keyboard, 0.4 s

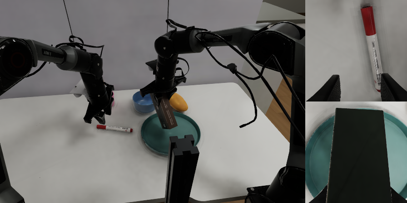R 32 416 550, -6 99 16, 87 -3 49, 27. L -170 464 520, 4 99 13, 32 -13 94, 37. Camera 563, 0 61 79, 100 0 0

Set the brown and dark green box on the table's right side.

R> d45 f2 w3 i1 q14 l8 x5 L> d13 f18 w25 k5 q6 l1 x1
